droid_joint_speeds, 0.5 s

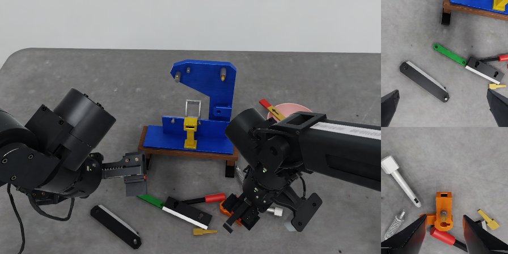R joints 35 95 62 -47 -1 167, 266 -112 56, 12 12 -99, -74 68 0, 36. L joints -40 74 64 -53 -10 -41, 250 125 161, 42 -16 -90, 1 -98 17, 89. Camera -39 -9 618, 67 0 -74, 0 -100 0

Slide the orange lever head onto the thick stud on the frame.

[-0.02, 0.17, -0.17, 0.38, -0.02, -0.03, 0.60, 0.00, 0.00, 0.00, 0.00, 0.00, 0.00, 0.00]
